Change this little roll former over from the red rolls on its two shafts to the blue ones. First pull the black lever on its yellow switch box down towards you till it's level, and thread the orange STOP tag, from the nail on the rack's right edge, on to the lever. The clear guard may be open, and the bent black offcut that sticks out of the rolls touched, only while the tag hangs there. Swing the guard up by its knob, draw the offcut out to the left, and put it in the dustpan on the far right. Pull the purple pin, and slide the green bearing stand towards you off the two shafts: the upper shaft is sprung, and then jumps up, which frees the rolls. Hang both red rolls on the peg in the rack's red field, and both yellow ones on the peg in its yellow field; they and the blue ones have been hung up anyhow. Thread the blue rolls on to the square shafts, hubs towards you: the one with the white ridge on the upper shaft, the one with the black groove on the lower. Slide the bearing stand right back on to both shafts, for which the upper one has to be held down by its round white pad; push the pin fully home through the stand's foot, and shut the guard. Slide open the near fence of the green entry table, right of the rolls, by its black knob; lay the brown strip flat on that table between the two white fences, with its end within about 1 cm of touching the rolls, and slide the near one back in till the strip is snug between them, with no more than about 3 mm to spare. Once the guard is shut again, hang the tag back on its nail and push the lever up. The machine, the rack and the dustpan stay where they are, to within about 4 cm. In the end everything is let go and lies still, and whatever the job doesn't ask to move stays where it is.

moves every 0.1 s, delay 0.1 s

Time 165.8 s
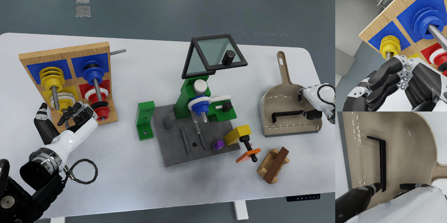C564 R648668343492597525483474595030e654584256 L460632306444538574573564523052e439590199

hold
hold
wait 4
L498500506
L496501511
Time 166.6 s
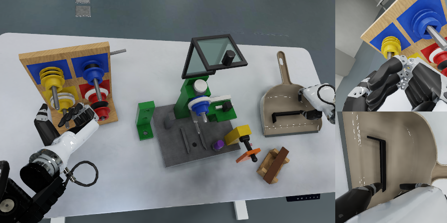C564 R648668343492597525483474595030e654584256 L460631306444538574573565522052e438589199

L495500515
L498499511
L497498511
L496500513
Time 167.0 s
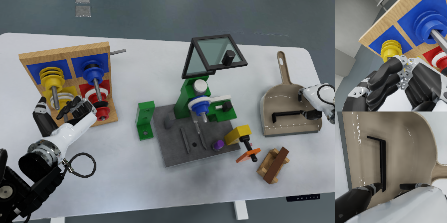C564 R648668343492597525483474595030e654584256 L458631310444538574573565522052e438590203

L495499515
L498499511e497496510
L498499511e496496511
L494497514
